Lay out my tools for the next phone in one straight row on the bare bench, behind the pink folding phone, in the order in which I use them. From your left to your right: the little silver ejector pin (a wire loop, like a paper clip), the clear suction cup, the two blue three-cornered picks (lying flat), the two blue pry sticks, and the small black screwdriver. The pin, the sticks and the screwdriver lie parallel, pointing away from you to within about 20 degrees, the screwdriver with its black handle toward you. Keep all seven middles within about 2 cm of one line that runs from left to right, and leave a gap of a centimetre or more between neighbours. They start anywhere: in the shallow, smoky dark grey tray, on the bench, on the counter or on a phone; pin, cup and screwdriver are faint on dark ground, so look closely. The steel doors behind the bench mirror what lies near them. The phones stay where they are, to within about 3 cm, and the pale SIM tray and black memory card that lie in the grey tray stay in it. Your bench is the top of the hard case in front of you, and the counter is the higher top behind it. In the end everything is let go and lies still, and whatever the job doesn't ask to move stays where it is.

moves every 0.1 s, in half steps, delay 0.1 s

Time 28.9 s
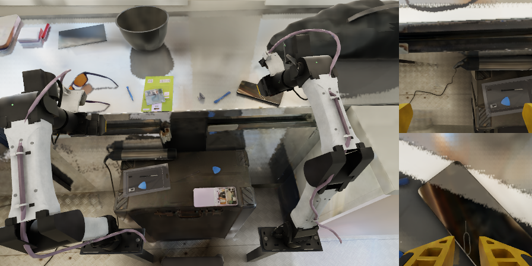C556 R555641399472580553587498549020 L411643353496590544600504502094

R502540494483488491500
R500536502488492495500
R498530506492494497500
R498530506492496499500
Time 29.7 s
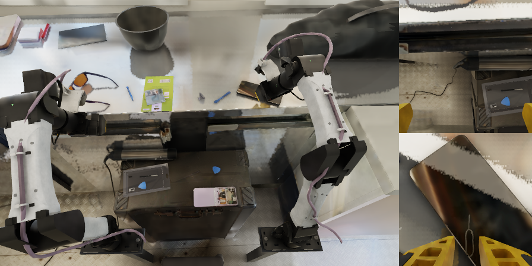C556 R555649398473586543584499554020 L411643353496590544600504502094

R500530504492498499500
R500526502492498499500
R500520500494498498500
R500520500494498498500
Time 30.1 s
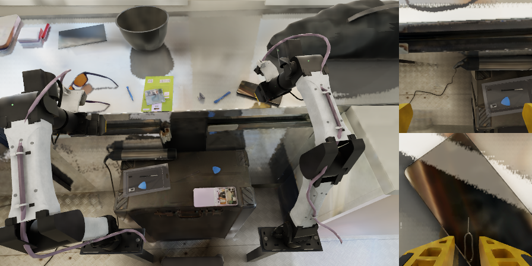C556 R555650399473587542584500554020 L411643353496590544600504502094

R500520500494498498500
R500520500494498498500
R500520500494498498500
R500516500494500498500
R500512498
R500512500
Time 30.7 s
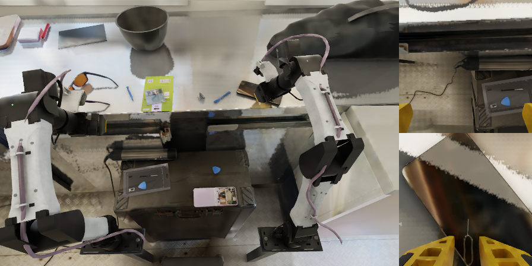C556 R555651399473587541584500554020 L411643353496590544600504502094

R500512500
R500512500
R502512500
R502510500
R502510500
R500510500
